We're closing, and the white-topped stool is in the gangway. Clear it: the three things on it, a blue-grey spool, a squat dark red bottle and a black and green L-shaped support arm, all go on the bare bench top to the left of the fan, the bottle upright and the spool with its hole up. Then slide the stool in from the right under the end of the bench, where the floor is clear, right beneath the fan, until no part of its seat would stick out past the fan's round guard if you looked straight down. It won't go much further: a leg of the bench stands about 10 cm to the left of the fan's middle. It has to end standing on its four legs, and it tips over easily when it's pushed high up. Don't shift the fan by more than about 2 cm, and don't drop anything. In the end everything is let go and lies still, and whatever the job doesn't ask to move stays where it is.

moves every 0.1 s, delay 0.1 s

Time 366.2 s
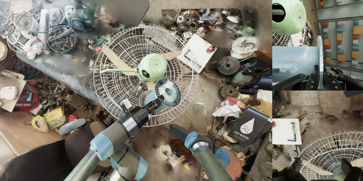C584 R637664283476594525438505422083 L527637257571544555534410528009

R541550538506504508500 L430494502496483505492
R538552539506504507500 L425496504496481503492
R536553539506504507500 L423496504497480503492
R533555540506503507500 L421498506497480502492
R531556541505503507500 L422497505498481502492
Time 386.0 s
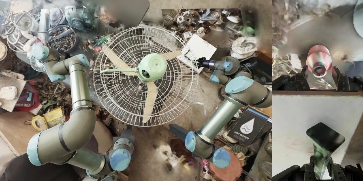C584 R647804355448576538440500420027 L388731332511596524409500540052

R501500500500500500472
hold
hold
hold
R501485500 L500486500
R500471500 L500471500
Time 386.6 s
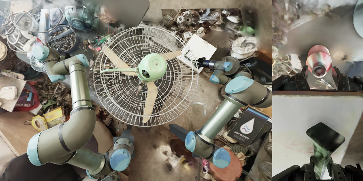C584 R647803355448577538440500420027 L388730332511597524409500540052

R501445499 L503447494500502501500
R501432498 L505435488500504501500
R504424489500499500490 L512433471500508500500
R506428480500498500490 L518440459500511500500
R510433467500496500490 L522445447500513500500
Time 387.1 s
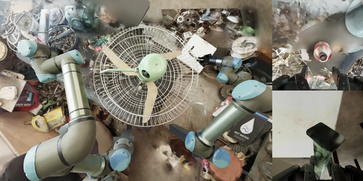C584 R647778352448577538441499419027 L391707325512597523411500546052

R513436460500495500490 L523446447500513500500
R515438454500495500490 L526450448500514500500
R515438453501495500490 L530453450500514500500
R514438453501495500490 L538460454500514500500
R515438453501494500490 L544463458501514500500
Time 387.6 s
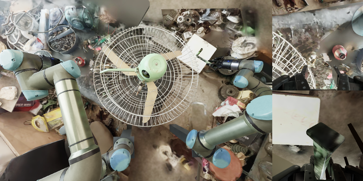C584 R654746331445576533448499415027 L404683300517597519425500566052

R515438453500495499490 L552471463501514499500
R515438452500495499490 L556474465500514499500
R513439453500495500490 L564481469500514499500
R512440453500494500490 L569484471500514500500
R507444455500494500490 L573489474501514499500
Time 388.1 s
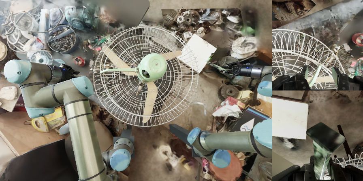C584 R660721312443577529454499411027 L427673285521596516439501579052

R504445456501495499490 L574490475500514499500
R496450459501495500490 L575491475500514499500
R491453460500495500490 L575490475500514500500
R482459462500495500490 L574490475501514499500
R478461463500495500490 L574490475500514499500
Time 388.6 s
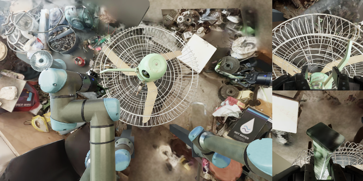C584 R659698292440577524462499407027 L461668274526596511458501591052

R469466466501495500490 L575490474500514499500
R464469467500495500490 L575491474500514500500
R456474470500495500490 L574491474501514499500
R451477471500494500490 L574491475500514499500
R442483473500494500490 L574490475500514499500
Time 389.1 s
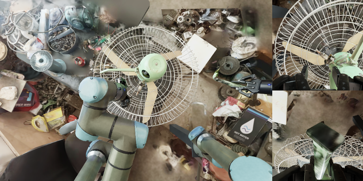C584 R643683277439577519470500405027 L495664263529596506479500598052

R437485474500495500490 L574491475500514500500
R430489477500495500490 L573490474501514499500
R427491478500495500490 L574490475501514499500
R424493479500495500490 L561491480501511499500
R425493479500495500490 L548492485500509500500
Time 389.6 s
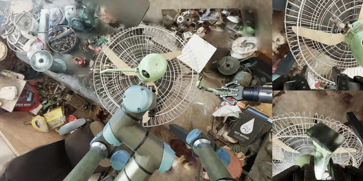C584 R613677266437577514478500402027 L528660251531595499501500600052

R425493479500495500490 L523496492500504500500
R424493479500495500490 L510497496
R424493478500495500490
R424493478500495500490
R424493478500495500490
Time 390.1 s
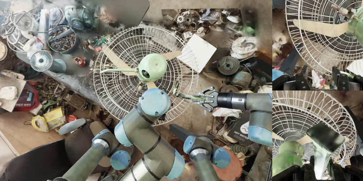C584 R579674256437577509486500401027 L537659248531595498507500600052

R424493479500495500490
R438494482500495500490
R452497486500496501490
R476499493
R489499497
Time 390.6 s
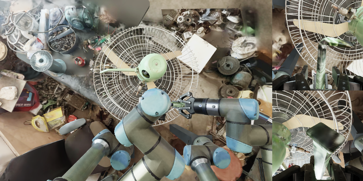C584 R551672248436577505493500400027 L537659248531595498507500600052

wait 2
L501506500
L503513500
L505522500
L506527500
L506526500
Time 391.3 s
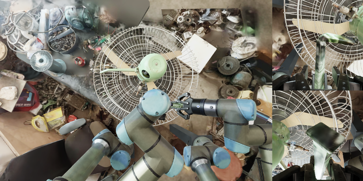C584 R550671248436576505493500400027 L538663248531595498507500600052

L506523500
L505517500
L504514500
L502507500500500500460
L500503500500500500460
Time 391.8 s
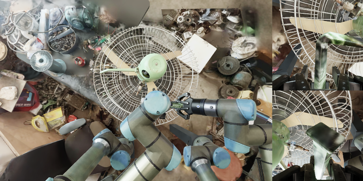C584 R550671248436576505493500400027 L540671248531595498507500600051

L500501500500500500460
L500501500500500500466
L500501500500500500475
L500501500500500500475
L500501500500500500475
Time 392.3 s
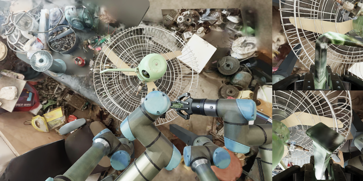C584 R550671248436576504493500400027 L540672248531595498507500600025

hold
R501500500500500500532
R501499500500500500532
R501499500500500500532
R501499500500500499525
R510489500500500499512
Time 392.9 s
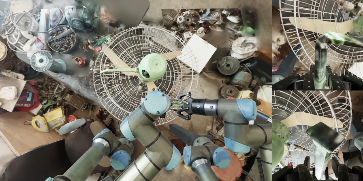C584 R550671248436576504493500400059 L540672248531595498507500600025

R518479499
R537469500502499500500
R548468499504497500500
R563485503509492498506 L486499501500501500490
R567505506512488496506 L472499501
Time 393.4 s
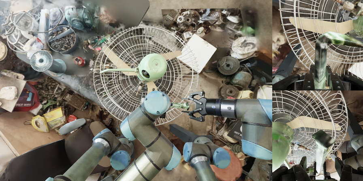C584 R563661248436577505496503400060 L540672248531595498507500600025

R572522509515485495510 L448497503500503500490
R572524508515485496505 L435497503500504500490
R572525508516484496509 L425496504500504500490
R572525508516484496505 L426495504500504499490
R572526508516484496509 L426495504500504499490
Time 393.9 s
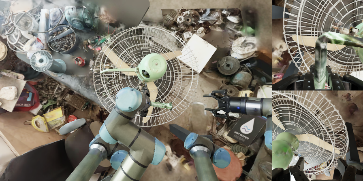C584 R596669252440579509520526405072 L514671249530595496512500599025

R572526508515485496500 L426495504500504499490
R568529509515485496509 L426496504500504500490
R565532510515484496505 L426495504500504500490
R558538512516484496508 L426496506500504500490
R554542513516484496500 L426497507500504500490
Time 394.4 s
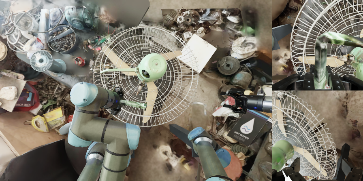C584 R627682256442580515544546423084 L480669251530595494519500598025

R547549515516485496500 L427500510500505500490
R544552516515485496500 L427500512500505500490
R537558518515485496500 L428503516500506500490
R533562519515484496500 L429504518501506500490
R528567520516484496500 L430506520501507500490
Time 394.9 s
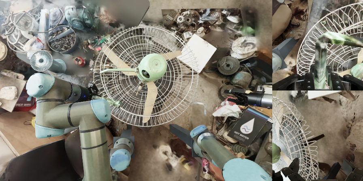C584 R647705264443580521563558449087 L447670257530595491527500596025

R526568521516484496500 L431507522500507500490
R525569521516485496500 L431509526500507500490
R525569521515484496500 L432511528500508500490
R525569521515484497500 L434514529500508500490
R525569521515484497500 L437516529500508500490
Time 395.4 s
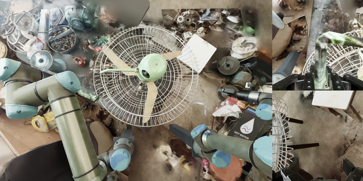C584 R659736274442578526576562483087 L416674268529595488538500593025

R526568521516485496500 L445523527500507500490
R526568521516485496500 L450528525500506500490
R525568522516485496500 L460537521500505500490
R525569522516484496500 L465542520500504500490
R523569521515485496500 L477552516
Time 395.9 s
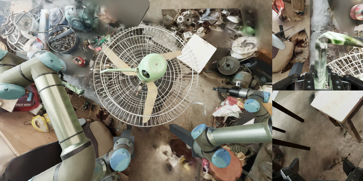C584 R671767284440574531580557518087 L393686279527595485547500588025

R521569521515485496500 L482558515500502500490
R518570522514486497500 L492566510
R515570523514486497500 L496570509
R512570523514486497500 L500574507
R510570523514486496500 L501575509
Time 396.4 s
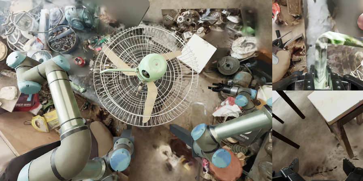C584 R680799295437570533575545548087 L387714285527595485549500587025

R507571524513487496500 L502561507
R505571524512488497500 L502547505
R502571524512488497500 L501523503
R501571525512488497500 L501511501
R497572525512488497500
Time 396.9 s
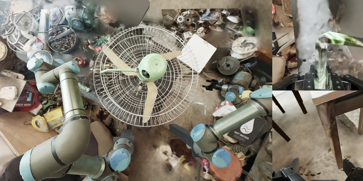C584 R683834307434566535564527572087 L388736287527595484549500587025

R496572525511489497500
R495572525511489497500
R495572525511489497500
R495572525511488498500
R494572525511488498500
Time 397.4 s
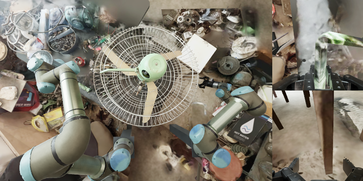C584 R682867319431563534551510585087 L388737287527595485549500587025

R495559520509491498500
R496546515507493498500
R497523506503497499500
R498510503
R498501498
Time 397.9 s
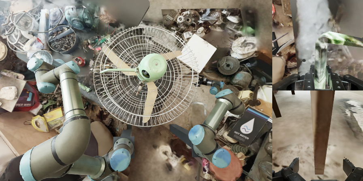C584 R680885325429562533543500590087 L388737287527595485549500587025

hold
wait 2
R496506503 L500506500
R491513506 L499511500
R481525511 L499519500
R474532512 L499523499
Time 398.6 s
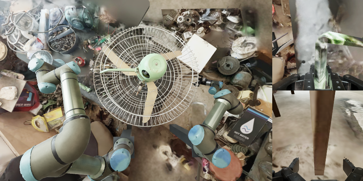C584 R678889327429562534543500590087 L388740288527595485549500587025

R472530514 L500520499
R473525513 L500514499
R475515512 L499507499
R475510510 L499505499
R480504508 L499503500500500500527
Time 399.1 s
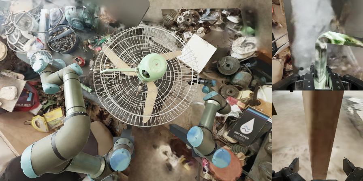C584 R666899334429562533543500590087 L388746287527595485549500587025

R484503506 L499503500500500500527
R492501503500501500470 L500502499500500500527
R496500500500501500470 L500501499500500500518
R499500499500500501460 L500501499500500500506
R501498501500500500460
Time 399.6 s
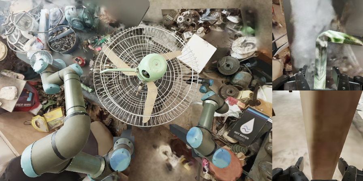C584 R662900335429562534543500590057 L388747287527595485549500587052

R502498501500500500460
R500499498500500500460
R501498500500500500460
R501498501500500500460
R501498502500500500460
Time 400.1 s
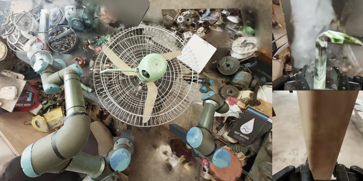C584 R662899335429562534543500590041 L388747287527595485549500587052

R501498502
R501498502
R501499502
R501499502
R501499502
R501498501
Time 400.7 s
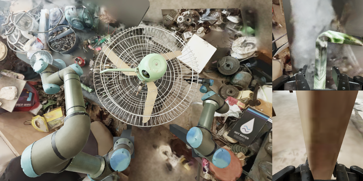C584 R662899335429562533543501590041 L388747287527595485549500587052

R501498501
R500498501
R501498502
R501498502
R501497502 L500493500
R502496503 L500487500
R502495503500500501490 L499482500
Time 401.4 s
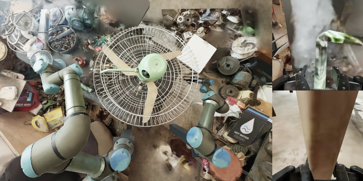C584 R662899334429562533543501590041 L388745287527595485549500587052

R503495504 L499485501
R503495504 L499485500
R502495504500501500490 L500484500
R502495504 L500482500
R503495504 L500482500
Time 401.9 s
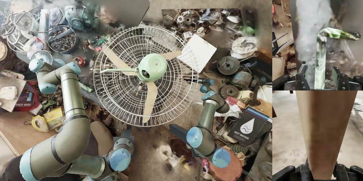C584 R662898335428561533543502590041 L388739287527595485549500587052

R503495504500500500490 L500483499
R503495504 L500482499
R503494504 L499483499
R503495503 L499487500
R503495503 L500488498
